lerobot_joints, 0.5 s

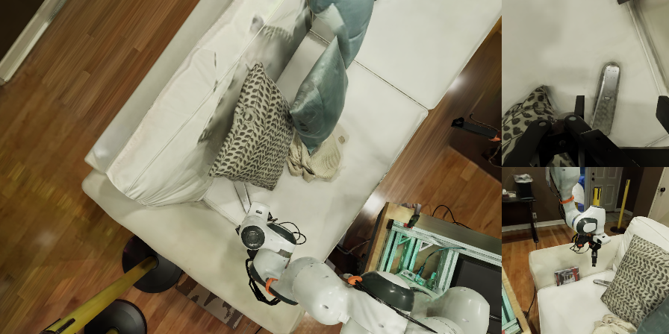R joints 0 45 -6 -117 5 162 35, 560 -80 342, -1 -4 -100, 71 71 -4, 69. Camera 612 -204 1658, 2 -5 -100, -95 -32 0
{"j1.pos": -0.4, "j2.pos": 45.1, "j3.pos": -6.2, "j4.pos": -117.2, "j5.pos": 4.6, "j6.pos": 162.4, "j7.pos": 35.5, "grip.pos": 77}

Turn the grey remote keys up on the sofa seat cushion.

{"j1.pos": -0.7, "j2.pos": 59.6, "j3.pos": -6.4, "j4.pos": -102.7, "j5.pos": 7.5, "j6.pos": 162.1, "j7.pos": 40.3, "grip.pos": 77}
